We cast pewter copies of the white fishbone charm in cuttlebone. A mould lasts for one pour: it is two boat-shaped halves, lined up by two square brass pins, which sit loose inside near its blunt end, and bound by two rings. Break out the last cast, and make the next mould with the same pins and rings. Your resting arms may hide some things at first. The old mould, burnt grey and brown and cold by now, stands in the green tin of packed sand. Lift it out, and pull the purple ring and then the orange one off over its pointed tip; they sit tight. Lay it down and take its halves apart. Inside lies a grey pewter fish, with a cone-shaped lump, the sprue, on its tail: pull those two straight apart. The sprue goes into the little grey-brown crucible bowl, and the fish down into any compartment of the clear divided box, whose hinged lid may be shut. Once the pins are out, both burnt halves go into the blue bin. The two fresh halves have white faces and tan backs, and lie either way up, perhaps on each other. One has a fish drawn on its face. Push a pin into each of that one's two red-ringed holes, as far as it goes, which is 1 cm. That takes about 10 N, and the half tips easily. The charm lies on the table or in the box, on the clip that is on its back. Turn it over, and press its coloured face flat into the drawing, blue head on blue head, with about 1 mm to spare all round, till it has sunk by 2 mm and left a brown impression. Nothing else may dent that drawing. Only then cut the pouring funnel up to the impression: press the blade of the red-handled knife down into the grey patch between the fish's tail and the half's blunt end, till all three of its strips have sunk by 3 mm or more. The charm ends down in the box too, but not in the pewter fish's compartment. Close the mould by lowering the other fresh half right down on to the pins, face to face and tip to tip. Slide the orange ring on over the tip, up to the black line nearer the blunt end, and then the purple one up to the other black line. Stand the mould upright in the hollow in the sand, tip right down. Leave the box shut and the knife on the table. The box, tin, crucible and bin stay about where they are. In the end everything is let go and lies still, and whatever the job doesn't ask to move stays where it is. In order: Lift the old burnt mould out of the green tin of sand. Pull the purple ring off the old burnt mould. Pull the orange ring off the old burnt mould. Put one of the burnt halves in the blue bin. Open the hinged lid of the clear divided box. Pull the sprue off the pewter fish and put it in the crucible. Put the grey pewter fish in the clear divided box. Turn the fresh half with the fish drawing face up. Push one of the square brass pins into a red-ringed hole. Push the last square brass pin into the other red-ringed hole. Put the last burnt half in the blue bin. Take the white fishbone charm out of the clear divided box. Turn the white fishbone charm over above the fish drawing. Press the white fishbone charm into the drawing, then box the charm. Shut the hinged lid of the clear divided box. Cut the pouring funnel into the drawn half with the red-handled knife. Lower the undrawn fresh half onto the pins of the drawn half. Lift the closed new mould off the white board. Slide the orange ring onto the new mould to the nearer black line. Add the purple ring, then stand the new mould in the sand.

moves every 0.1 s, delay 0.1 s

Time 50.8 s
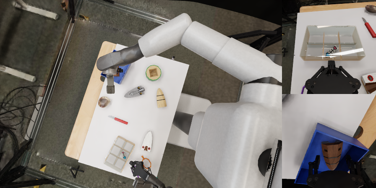C586 R460714301488598512401487501067e539620314 L485719162423550541547500588000e536616096

R508481495499506501473 L500513503
R518482491498513500473 L497516504
R523485486497516500482 L493512507
R524492484496517500500 L490506508
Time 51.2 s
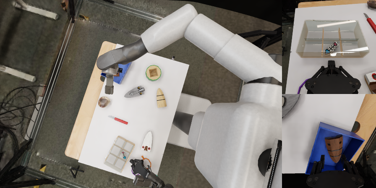C586 R466708298489599512402487517041e542617319 L484724162424550541547500588000e534620098

R527497484496517500500e511498512 L492495507
R527498484496517500500e512499511 L496488505
R527497486497517499500 L498483501
R527498485496518499500 L497482497
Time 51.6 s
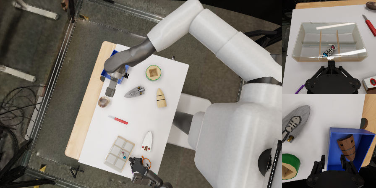C586 R476706291492599509410489542040e547618323 L483721165424550542548499588000e534619098

R528501483496518500500 L496480498
R528502483496518500500 L495478499
R528504483497518499500 L494477500
R530504490500522498500e491457504 L493477500
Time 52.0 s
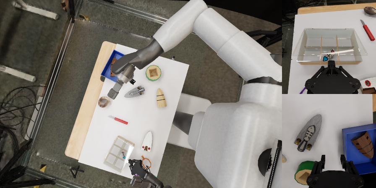C586 R484707284493600503419493559040e550619326 L482715165424550542548500588000e537614095

R538508490500527497500e498472505 L493478500
R545511489500530496500e506489507 L492478500
R550512488500532495500e509496508 L499498497
R553513487500532494500e509497508 L507519493
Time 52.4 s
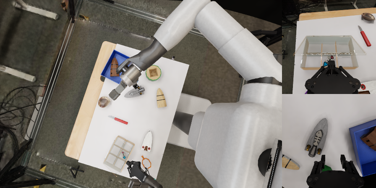C586 R491710278493600500435495576040e550612327 L480707165423549541547500588000e539610094

R554514486500532494500e508497507 L500526500
R553514487500531493500 L486518511
R538509494501520495500 L480493513
R517504499501505497500 L484474512
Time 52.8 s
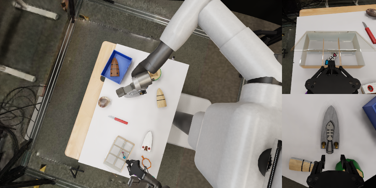C586 R507714273500600500465500594040e552612329 L478714167424551541548500588000e537613095

L484464508
L482465505
Re498493500 L478466508
Re497492499 L475469509
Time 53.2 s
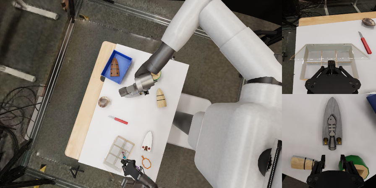C586 R508714273500600500466500594040e552612329 L473703170425551541548500588000e539608093

L472472511
L470475512
L470480514
L473485516
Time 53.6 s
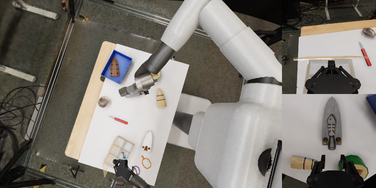C586 R507714273500600501465499594040e551611329 L461693175424551540547500588000e539607093

L482491513
L485494511
L485496510
Re498493499 L485496511e494509504
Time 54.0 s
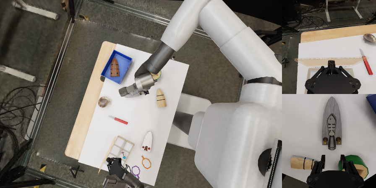C586 R508714273500600501465500594040e551610328 L455690178424550541547500588000e536608095

Re498493499 L491497508e498508502
L494499507
L494500506
L493500507
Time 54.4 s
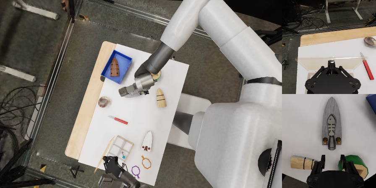C586 R507714273500600501465499594040e551609328 L452690180424550541547500588000e535610095

L492499507
L492499507
L492499507
L495499506
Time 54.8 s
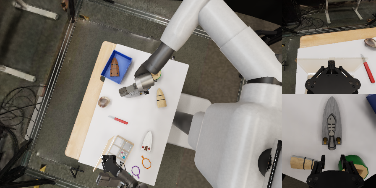C586 R508714273500600501465500594040e551609328 L449690181424550541547500588000e533612096

L497499505
L499499503
L499499503
L499499503
L499499503
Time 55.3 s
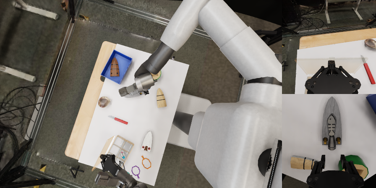C586 R508714273500600501465500594040e550609328 L448690182424550541547500588000e533612097

L499499503
hold
hold
hold
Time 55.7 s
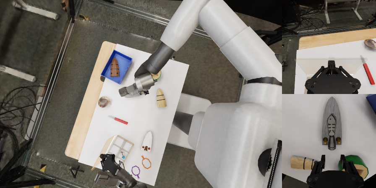C586 R508714273500600501465500594040e550609328 L448690182424550541548500588000e532612097

hold
R499509499
R499516499
R500519500500499500500
R500516501
R500511501
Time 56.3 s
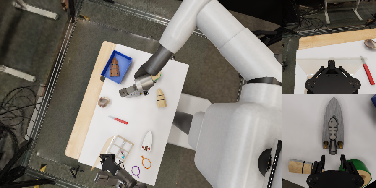C586 R507720272499600500464500593040e549612327 L448690183424550541548500588000e532612097

R500509501
R500509501
R501509501
R501509501
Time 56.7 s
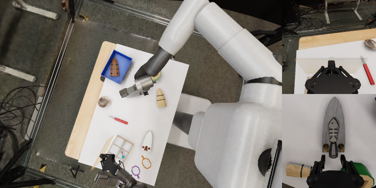C586 R507722272500600500464500593040e549614326 L448690183424550541548500588000e532612097

R500509501
R500507502
R502505500500500500460
R503503499500500499460
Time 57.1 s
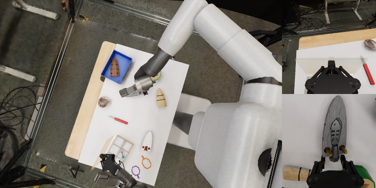C586 R506724273498600501464499593028e549615326 L448690183424550541548500588000e532612097

R504503499499500499472
R504502501500500499476
R504501501500500499476
R504502501500500499476
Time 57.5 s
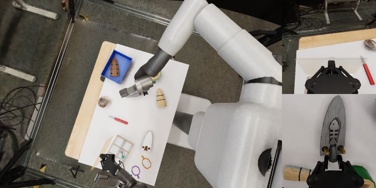C586 R506724272498600500464499593025e549615326 L448690183424550541548500588000e532612097

R503502501
R503502501
R503502501
R503502501
R503502501
R503502501
R503502501
R503502501
R503502501
R502491501 L515500496501500498500
R502481501 L530500493502500496500
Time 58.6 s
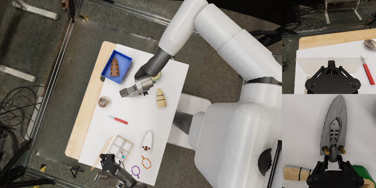C586 R508724272500600500464500593025e549614326 L450689184424550542548499588000e534611096

R498476500 L534502487501500495500
R494473494497500503490 L527502501504500490526
R493470488494499504490 L521501517507501485526
R489477478489498506490 L517497527509502484521
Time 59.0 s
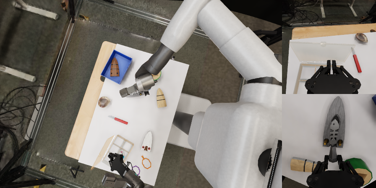C586 R507714270498600496464503593025e551611329 L462690186433558547548486586021e537609094

R486486470486497508490 L515496528509502484505
R487491468485497508490 L516496532509503484500
R489492468484496508490 L516496533510503484500
R488492469484497508490 L517497532510502483500
